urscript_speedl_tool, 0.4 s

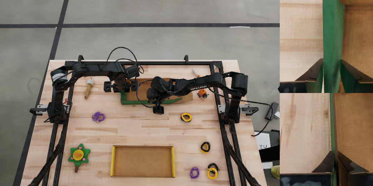R 43 1003 397, -58 81 -1, -2 0 100, 2. L -113 1002 456, 2 100 -1, 100 -2 2, 20. Camera 1047, -1 91 41, 100 1 0

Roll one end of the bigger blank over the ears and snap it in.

speedl(in_tool([0.000, 0.000, 0.000, 0.00, 0.00, 0.00]), a=5) # right
rq_move(253) # right
speedl(in_tool([0.000, -0.004, 0.017, 0.04, 0.02, 0.01]), a=5) # left
rq_move(195) # left
